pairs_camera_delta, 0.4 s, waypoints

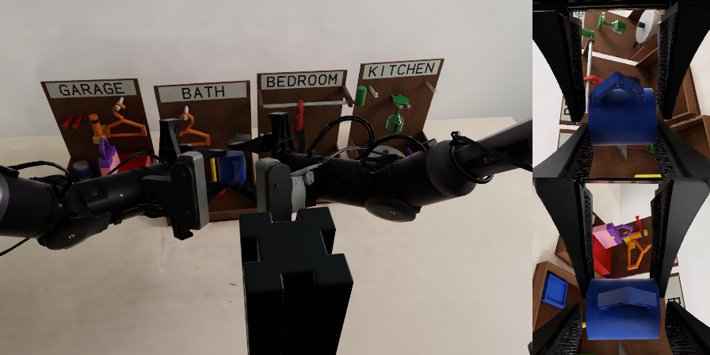R -39 -15 587, -83 -12 54, -4 -96 -29, 56. L -71 -12 582, 69 -23 68, 5 96 27, 42. Camera 579, 0 -76 -65

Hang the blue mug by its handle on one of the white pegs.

R: position x=+0 y=-1 z=+2 rotation rx=+0.0 ry=+0.7 rz=-0.1 grip=-26 | L: grip=-11
